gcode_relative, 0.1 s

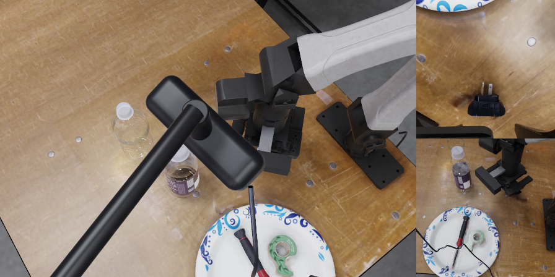R 148 -136 70, -1 0 -100, 67 -74 -1, 74. Camera 456 94 821, -23 -33 -92, -81 58 0

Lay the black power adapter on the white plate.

G91 G1 X0.7 Y-0.8 Z-0.3 A-0.3 B0.0 C0.2 S74.0
